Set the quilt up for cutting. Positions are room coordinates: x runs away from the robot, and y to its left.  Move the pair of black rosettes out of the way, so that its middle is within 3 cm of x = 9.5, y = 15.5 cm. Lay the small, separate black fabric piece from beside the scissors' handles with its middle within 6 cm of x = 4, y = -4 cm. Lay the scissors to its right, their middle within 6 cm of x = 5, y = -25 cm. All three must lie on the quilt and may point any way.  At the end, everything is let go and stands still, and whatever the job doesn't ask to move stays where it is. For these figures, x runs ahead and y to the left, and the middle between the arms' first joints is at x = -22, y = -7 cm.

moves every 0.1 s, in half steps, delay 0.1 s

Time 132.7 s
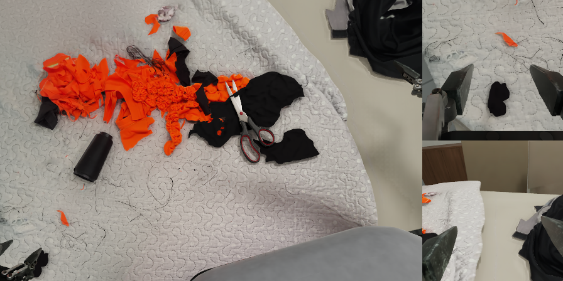C571 R598671360444527578582501558089e614692223 L406704261512585551597501475061e422619138

L498530476486502501500
L500526482490500501500
L499526486494502501500
L499524486
L499520488496500500500
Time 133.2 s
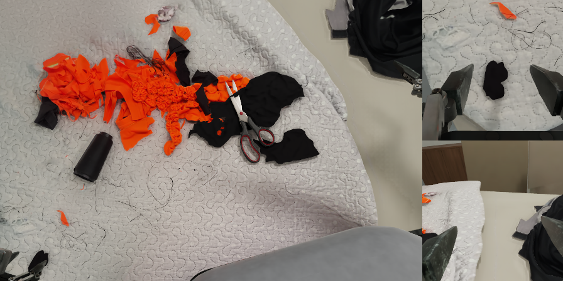C571 R598671360444527578582501558089e614692223 L406710256512589544596501473061e418614141

L499516490496500500500
L499516490496502500500
L499516490496502502500
L501516490
L501512494
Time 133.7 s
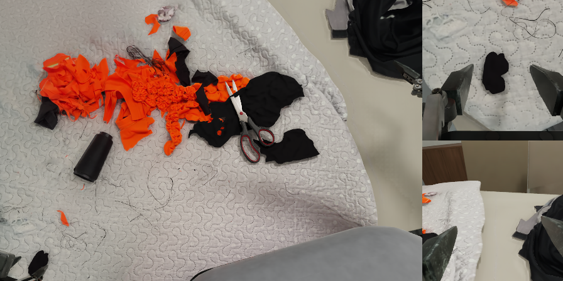C571 R598671360444527578582501558089e614692223 L405714254512590542596501472061e417614141

L502506496
hold
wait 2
L498506498
L494510497
L492512497
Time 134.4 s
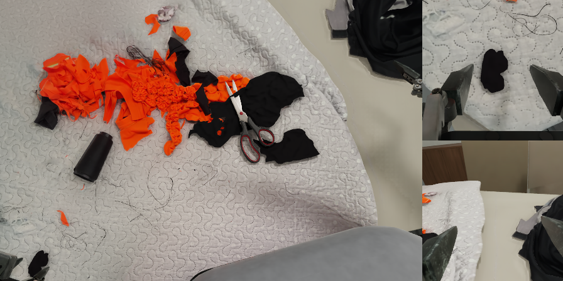C571 R598671360444527578582501558089e614692223 L405715254512590542596500472061e416614142

L492512499
L494514499
L494514499
L494512499
L496512500
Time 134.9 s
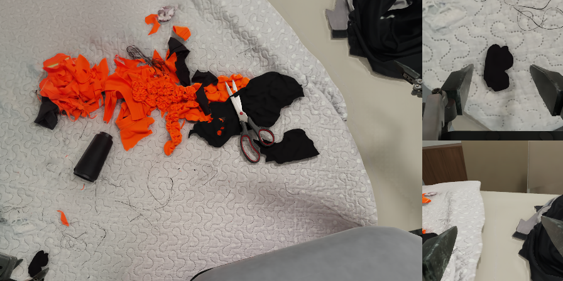C571 R598671360444527578582501558089e614692223 L404719253512590541596500472061e415614143

L496512502e496516502
L498514502e494516501
L500512502
L500514500
L500514502
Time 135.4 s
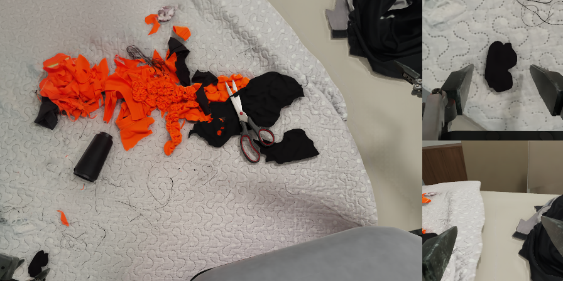C571 R598671360444527578582501558089e614692223 L403722253512590541596500472061e414616143

L500514502
L500510502
L498510500
L498510500
L498510500
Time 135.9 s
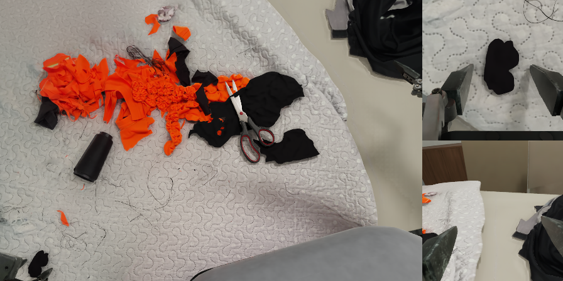C571 R598671360444527578582501558089e614692223 L404724254512590542596501472061e413616144

L500500500
L500500500500500500500
L500498500
hold
hold
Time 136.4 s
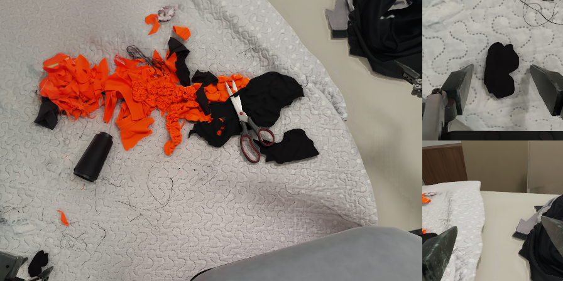C571 R598671360444527578582501558089e614692223 L404724254512590542596501471061e413616144

L500496500500500500460
L500494500500500500460
L500494500500500500460
L500496500500500500466
L500486500500500500471
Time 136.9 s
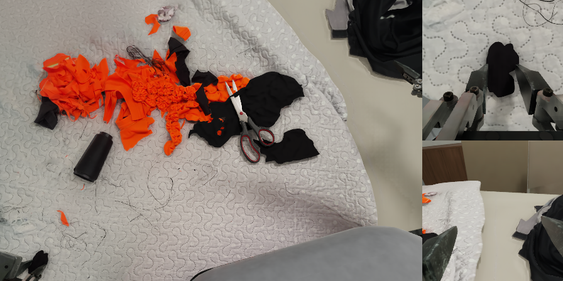C571 R598671360444527578582501558089e614692223 L404724254512590542596501472029e414616143

L500476500500500500472
L500458502500500500472
L502446502
L500462504
L500486504
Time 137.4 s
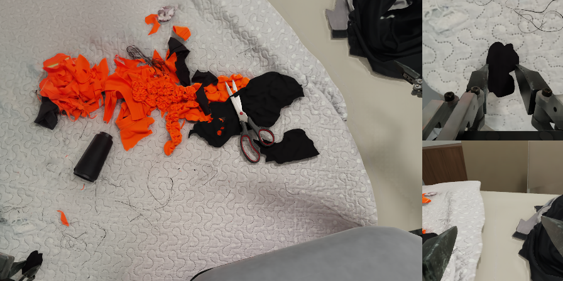C571 R598671360444527578582501558089e614692223 L403715254512590542596501472029e416616142

hold
hold
L524498520
L546498541
L563496554
L561496554
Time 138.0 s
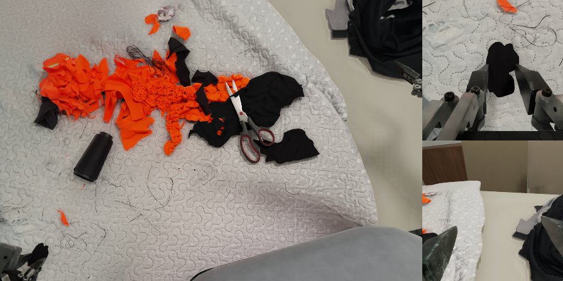C571 R598671360444527578582501558089e614692223 L410715260511590542596501473029e411616146

L557498552e441484551
L556498549e432464564
L556500546
L554500543498502500490
L556500546
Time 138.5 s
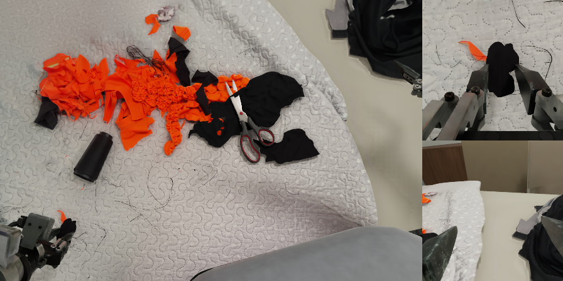C571 R598671360444527578582501558089e614692223 L423715273512590542596500473028e397614160

L554500547
L554500545
L552508543
L548512541
L543512536498502500490
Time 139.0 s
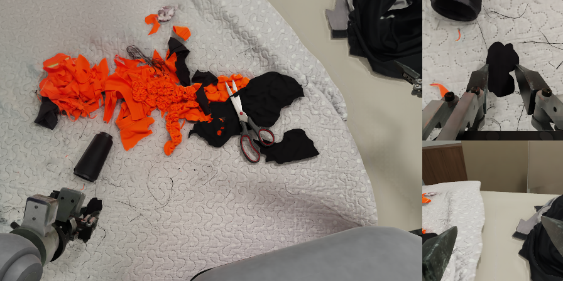C571 R598671360444527578582501558089e614692223 L436716285512590542596500473028e385616179

L532510527
L518516520
L511520513
L507522507
L508518505
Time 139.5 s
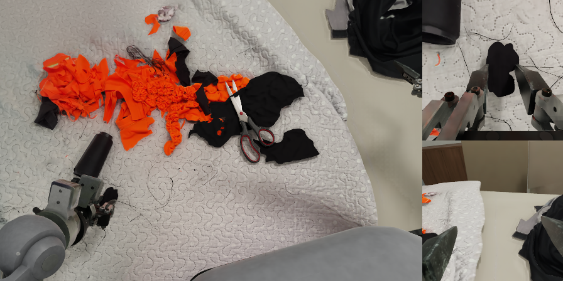C571 R598671360444527578582501558089e614692223 L441719289512590541596500472028e380621191

L506516505
L506514505
L504514504
L506514505
L502510502
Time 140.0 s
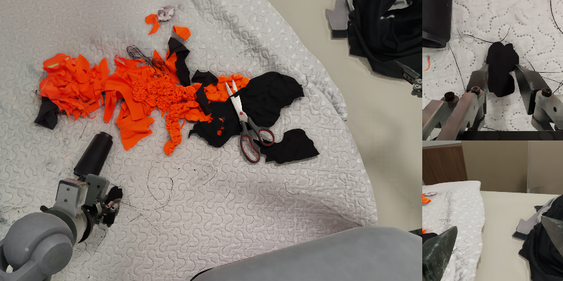C571 R598671360444527578582501558089e614692223 L443723291512590541596500472028e379622195

L500504500e497494510
Le497494508
hold
hold
hold
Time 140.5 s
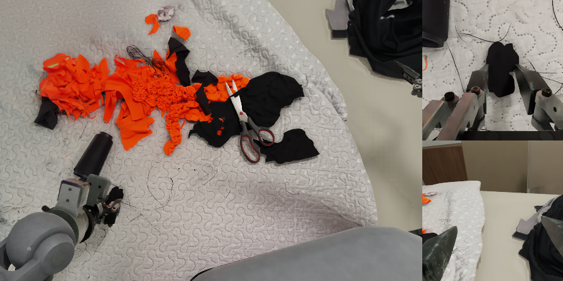C571 R598671360444527578582501558089e614692223 L443723291512591541596500472028e379622196

L500500502500500500520
L500500502500500500520
L500500502500500500518
L500500500500498500507
hold
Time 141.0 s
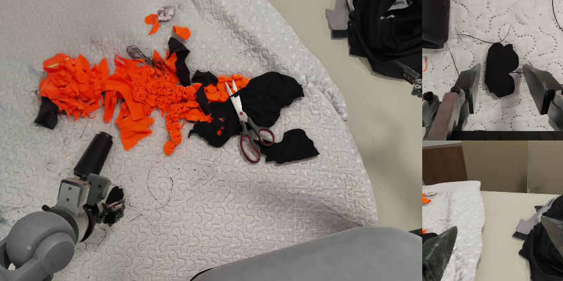C571 R598671360444527578582501558089e614692223 L442723291512591541596500473047e379622196

hold
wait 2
L498472498
L494446495502500500500
L477416486512500497500
L467404469516500496500
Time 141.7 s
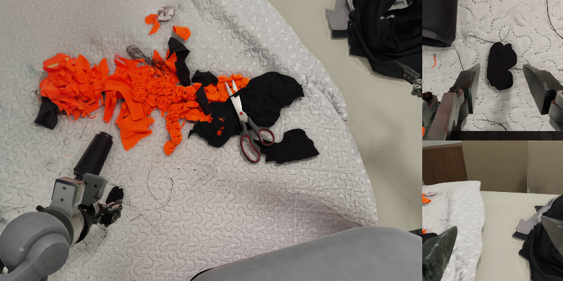C571 R598671360444527578582501558089e614692223 L442716290513590542596499472047e381620189

L448408451516500498500
L449412449518500498500
L465450469510498499500e576492399
L487482493e526520464
L504496502
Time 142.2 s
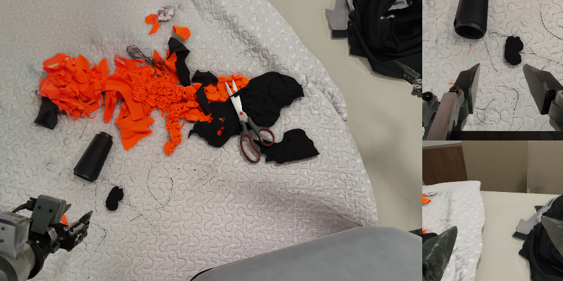C571 R598671360444527578582501558089e614692223 L432698281515584553596500472047e399609158

hold
hold
hold
hold
R473512493492500495462
R447524485485502491462
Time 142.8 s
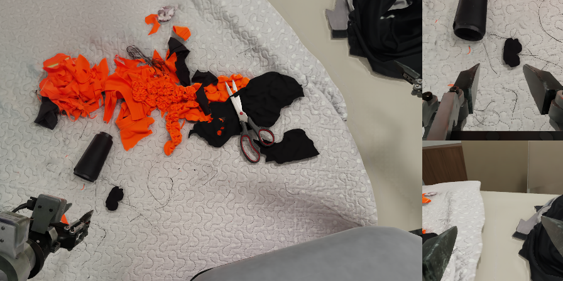C571 R597672360445529578582502557081e616690222 L433698281515584553596500472047e399611157

R447518485489500491471
R445518483489500491489e567434452
R439526482483502488500e619378437
R428546471477496484500
R429548469477496484500
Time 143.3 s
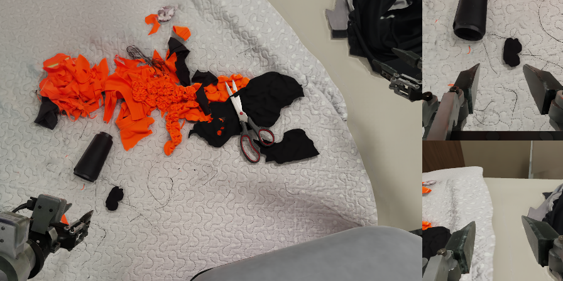C571 R585675358449540576584502555052e627678216 L433698281515584553596500472047e399611157

R430540473479500486500e597362513
R428538471479498484500e587366534
R429540469479496484500
R428538473479496486500
R430534475481498486500e546408589
